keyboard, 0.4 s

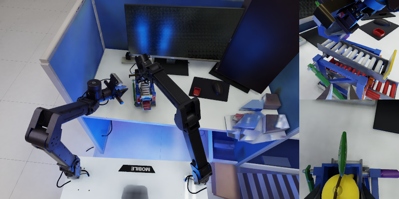R -11 757 675, -10 76 64, 99 1 14, 37. L -110 758 581, 76 28 58, 60 3 -80, 16. Camera 946, 2 83 56, 100 -3 0

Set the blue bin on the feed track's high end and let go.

R> f10 w1 x13
